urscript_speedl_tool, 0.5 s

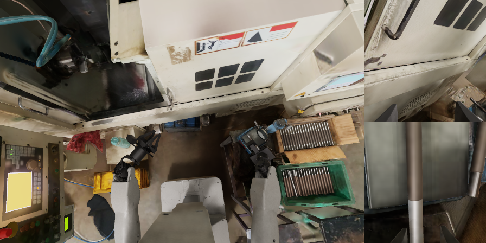R 348 1073 70, 20 87 46, 76 -44 49, 24. L -189 850 133, 63 11 77, 70 -50 -50, 43. Base. Head -10 52. Camera 1150, -8 97 22, 100 8 0

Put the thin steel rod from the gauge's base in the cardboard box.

speedl(in_tool([-0.039, 0.020, -0.109, -0.20, 0.52, 0.44]), a=5) # right
rq_move(255) # right
speedl(in_tool([0.000, 0.000, 0.000, 0.00, 0.00, 0.00]), a=5) # left
rq_move(131) # left
set_base([0.000, 0.000, -0.001])
set_head([0.00, 0.00])
